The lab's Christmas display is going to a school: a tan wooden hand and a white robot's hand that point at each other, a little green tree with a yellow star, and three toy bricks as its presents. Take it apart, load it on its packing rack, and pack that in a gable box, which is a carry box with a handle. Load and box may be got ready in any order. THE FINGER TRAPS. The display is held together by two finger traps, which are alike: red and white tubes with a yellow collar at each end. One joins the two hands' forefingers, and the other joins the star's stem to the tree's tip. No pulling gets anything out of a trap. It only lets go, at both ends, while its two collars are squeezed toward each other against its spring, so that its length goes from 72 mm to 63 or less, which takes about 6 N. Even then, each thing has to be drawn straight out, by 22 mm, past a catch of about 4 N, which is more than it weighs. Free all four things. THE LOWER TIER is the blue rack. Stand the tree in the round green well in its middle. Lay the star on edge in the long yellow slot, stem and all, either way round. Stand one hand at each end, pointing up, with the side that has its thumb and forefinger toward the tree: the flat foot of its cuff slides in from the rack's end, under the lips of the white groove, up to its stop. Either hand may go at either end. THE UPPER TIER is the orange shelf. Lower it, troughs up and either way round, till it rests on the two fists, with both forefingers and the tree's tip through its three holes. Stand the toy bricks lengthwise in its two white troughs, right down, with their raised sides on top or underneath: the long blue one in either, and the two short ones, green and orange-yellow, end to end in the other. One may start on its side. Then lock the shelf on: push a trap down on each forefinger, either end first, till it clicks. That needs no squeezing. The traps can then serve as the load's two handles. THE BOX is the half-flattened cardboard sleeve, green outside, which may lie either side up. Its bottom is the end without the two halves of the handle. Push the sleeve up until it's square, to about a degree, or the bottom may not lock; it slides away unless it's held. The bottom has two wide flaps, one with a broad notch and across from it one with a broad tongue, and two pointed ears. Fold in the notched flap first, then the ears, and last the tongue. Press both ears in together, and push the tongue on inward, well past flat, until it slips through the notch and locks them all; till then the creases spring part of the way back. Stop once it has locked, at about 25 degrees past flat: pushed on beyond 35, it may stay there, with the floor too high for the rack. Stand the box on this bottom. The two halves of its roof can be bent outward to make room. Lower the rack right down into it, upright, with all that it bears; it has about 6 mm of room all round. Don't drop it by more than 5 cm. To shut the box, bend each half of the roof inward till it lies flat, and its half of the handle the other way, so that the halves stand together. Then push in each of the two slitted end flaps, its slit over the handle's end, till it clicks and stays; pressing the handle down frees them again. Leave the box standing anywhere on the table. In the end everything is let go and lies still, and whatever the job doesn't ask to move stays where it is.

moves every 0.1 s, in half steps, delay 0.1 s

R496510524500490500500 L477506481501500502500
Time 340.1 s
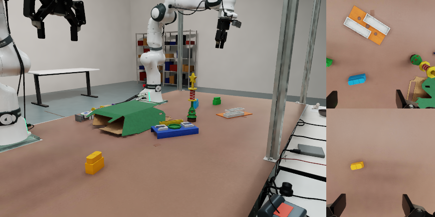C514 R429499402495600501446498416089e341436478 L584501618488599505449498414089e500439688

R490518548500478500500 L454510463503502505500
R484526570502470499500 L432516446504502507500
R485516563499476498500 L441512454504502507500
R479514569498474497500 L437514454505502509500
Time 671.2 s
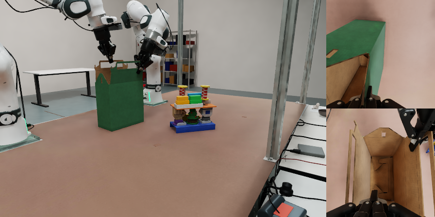C514 R429518557521595523575500433000e311435486 L461532563460589479575519437004e449442687

R455514542 L504500510511508510496
R452502548 L507500507517508516496
R452494544 L509502506521508522496
R453492538 L510502505523508526496
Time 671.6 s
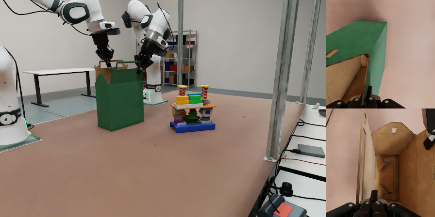C514 R424522562519595523576500435000e310435486 L462532562458589482574523437004e452442684

R453490534 L509502506521508527496
R450492533 L509502506520508525496
R453492531 L507502507518506522496
R457492529 L507502507518506517496
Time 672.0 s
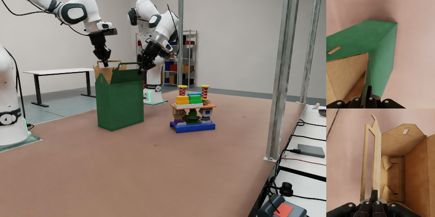C514 R420522567519595523577500436000e309435486 L463532562446584492569539439004e463441677

R462492523 L507502503515504512496
R468492517 L507502496510504508496
R476492510 L507500489504502502496
R481492507 L507498489
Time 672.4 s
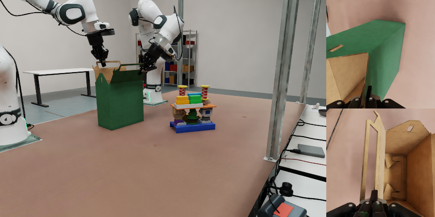C514 R416522569519595523577500436000e307435486 L463533564439579498565549442004e466442673

R493464497 L507498489501504497540
R504438488 L505498490499504498540
R508428483 L505498490499504498540
R517414473 L508494486499502498533
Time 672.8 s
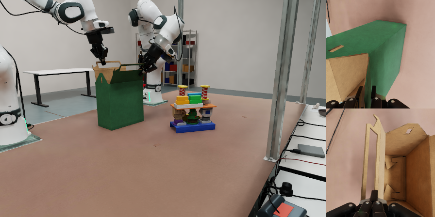C514 R416519570521595524576500435000e306436485 L463533564439579499565550443024e465442671

R524408467 L508490486497502499519
R526416465 L509486485497502499506
R520442471 L509482485
R511468479494498501500 L509482485
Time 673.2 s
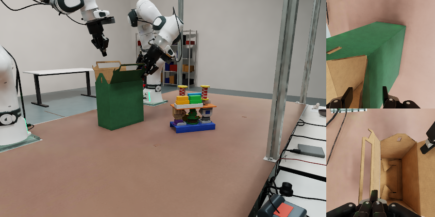C514 R419507567521594526575501434000e305436484 L463535564440580500566549443050e464443671

R504488484494498501500 L520456476
R502496485492498502500 L531430467
R502496485491498501500 L540410459
R503496486493498500500 L537418461
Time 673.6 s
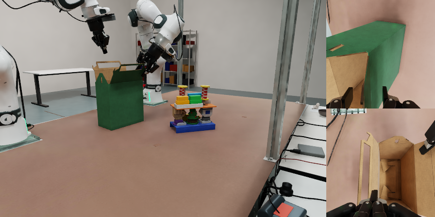C514 R420505567521594526575502433000e305436484 L464531563439579500565550443050e464443670

R503496486493498500500 L535426465
R503496486493498500500 L530438468
R503496486493498500500 L527446472
R503496486493498500500 L526450473
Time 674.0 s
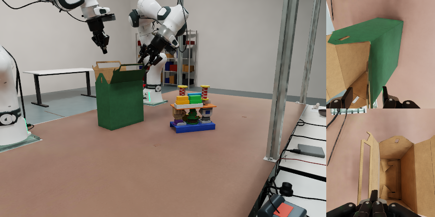C514 R420505567521594526575502433000e305436484 L468521559439579499565550443050e466444668

R503496486493498500500 L522456475
R503496486493498500500 L520460479
R506494487493498500500 L518462480
R506496491 L516462481
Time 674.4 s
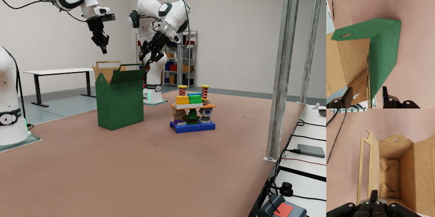C514 R420505566521595525575501434000e305436484 L470518557440580500565549443050e466445666

R505498497 L516462481
R504500500 L515462479
R504502500 L515466482
R504502500 L513472483
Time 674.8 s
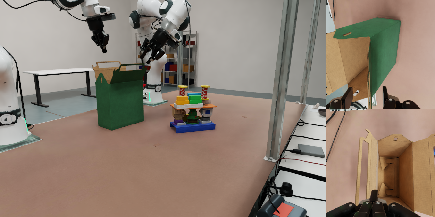C514 R420504565521595524575500434000e305436484 L471515556440580500565549443050e466445665

R504502500 L509476485
R504502500 L509478488
R504502500 L509476488
R503502501 L509476488
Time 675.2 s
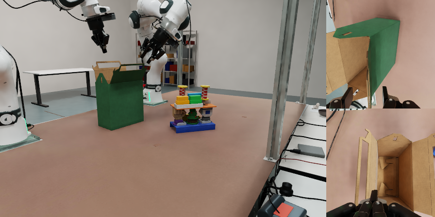C514 R420504565521595523575499434000e305436484 L472515556440580500566549443050e466446664

R504502502 L509476488
R504502502 L509476488
R504502502 L509476488
R504502502 L510480489
R502502503 L507488493
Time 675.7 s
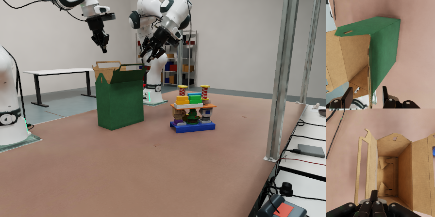C514 R420504565521595523575499434000e305436484 L472513555439579500565550442050e466446664

L505496497
hold
hold
hold
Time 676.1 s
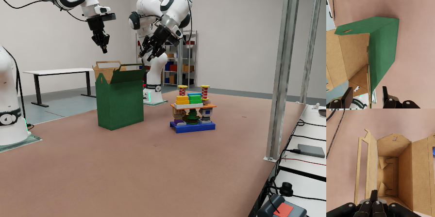C514 R420504565521595523575499434000e305436484 L472512554440580500565549442050e466447662

L502498503
hold
hold
hold
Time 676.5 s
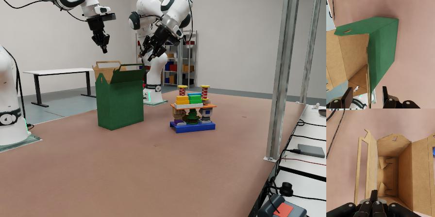C514 R420504565521595523575499434000e305436484 L473512554440580500565549442050e466447662

L497500502
L497502502
hold
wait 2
L518504522491514501525
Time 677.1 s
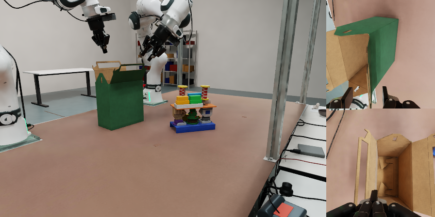C514 R420504565521595523576499434000e305436484 L473512554440580500565548441050e466447663

L538504540480526498525
L554506558473536498525
L563506572472540496511
L562502579470544497500
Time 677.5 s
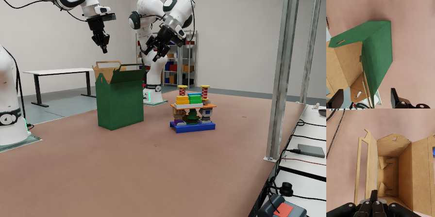C514 R420504565521595523576499434000e305436484 L479513558441581499557541429075e466446664

L560502578468544498500
L556502576467544496500
L555504574467544496500
L549506573468546498500e600462603
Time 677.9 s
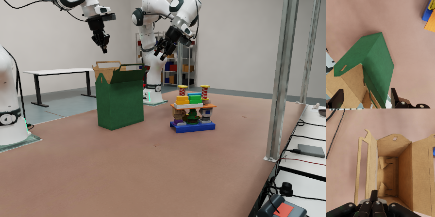C514 R420504565521595523576499434000e305436484 L490513568444583500541527413075e472442672

L548508571467546499500e606470592
L546510563468546501500
L550510559464550499500
L548498548460552499500e472496515
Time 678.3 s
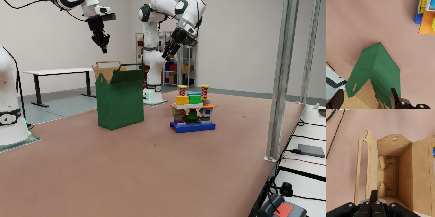C514 R420504565521595523576499435000e305436484 L499515578446584501521514403075e483438682

L541494536461550501500e446500496
L541500522460552496500e433500475
L552514513460556489500e434502461
L554526500459562487500e464504461
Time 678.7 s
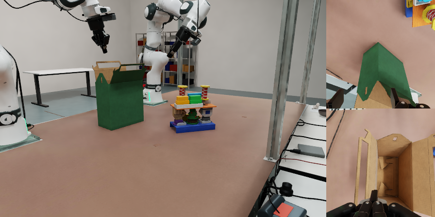C514 R420504565521595523576499435000e305436484 L504512583444583497504499400075e491437690

L558530488458566486500e501506467
L555526476461564486500e542512477
L544512464465556489500e575516492
L535498453465554489500e601520508
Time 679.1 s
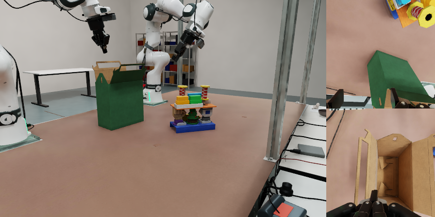C514 R420504565521595523575499434000e305436484 L512518584447585497475482405075e490437687

L534490449465554489500e623524521
L534486449466552490500e641528531
L533484450468550489500e653532540
L529484452469550488500e666538549
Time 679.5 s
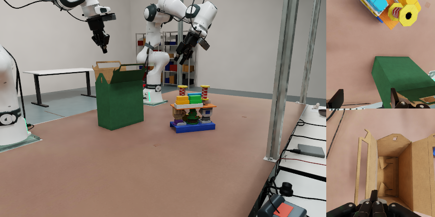C514 R420504565521595523575499434000e305436484 L517520580449586497451468419075e491439681

L527482453469550488500e678542558
L528482455469550488500e688546563
L531482455469550488500e700550570
L534484456471550487500e709554574
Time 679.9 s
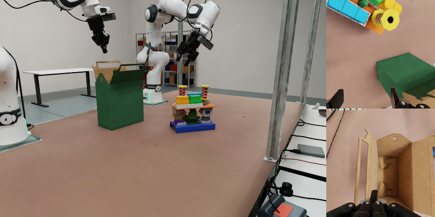C514 R420504565521595523575499434000e305436484 L522521575450587497432459439075e493441676

L534484456471550487500e718560578
R529498494500502500540 L532482460474546488500e723562582
R558496488500504500540 L526480463477540489500e726562587
R587494482502506499540 L524480467479536489500e731564594
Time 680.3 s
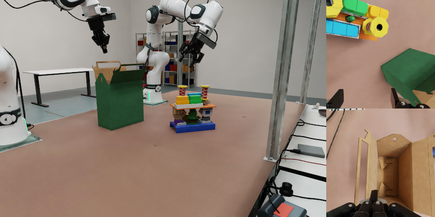C514 R421504565521595523575499434007e306436485 L526523571452588496420454462075e494443672

R585496481502506499540 L517476471484528489500e728560600
R593498480502506499540 L517476473485528491500e731564602
R596496481499504498534 L518476472484530489500e736566602
R604494479501504497520 L520478471484532489500e740570602
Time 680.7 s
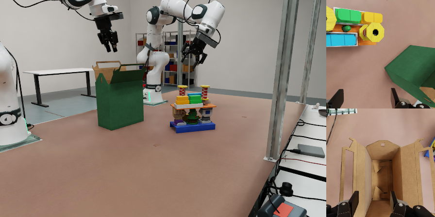C514 R431503563521595522572500431061e313434488 L529523569453588495414454477075e496444669

R587494482501502497507 L518478475487526489500e741568606
R591494480501502497500 L519478474487526489500e743572607
R594494478501502497500 L521478473485528488500e746574607
R602492475500502496500 L523476472483532487500e751578607
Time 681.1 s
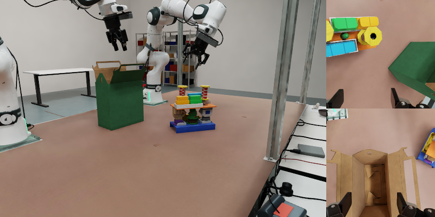C514 R443503561522595522569501428074e322433492 L531524567454589495412454491075e497445667

R585492478 L519476474487526489500e750576610
R587498477501502497500 L521476473485528488500e753580611
R590502475501504497500 L523478472485530488500e757582610
R600504472501506497500 L524478471483534487500e759586609
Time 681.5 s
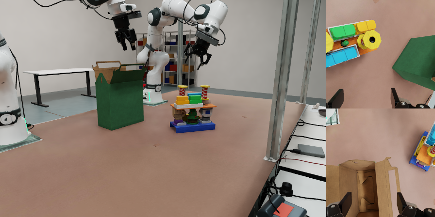C514 R455503559523595521567501425074e331434495 L534525565455589495411456505075e498447665

R580502474 L520476476487526489500e756584613
R585508474500506496500 L522476475487526489500e759586614
R588512472500508496500 L521476473485530488500e761590613
R596514469500512496500 L524476471484534486500e764592610
